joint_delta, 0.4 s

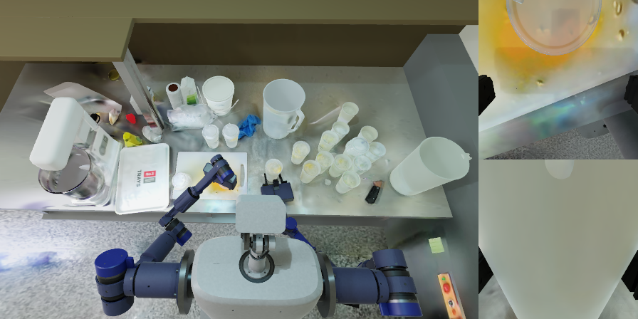R joints -74 82 47 -101 -79 34 81, 505 -112 45, 98 17 -9, 17 -98 0, 67. L joints 24 103 -46 -85 -25 122 -30, 431 140 90, 1 -1 -100, -41 -91 0, 81. Camera -3 37 1286, 43 2 -90, 2 -100 -1

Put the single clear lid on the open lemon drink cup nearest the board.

R500500500500500500500498 L504479523508481474477501
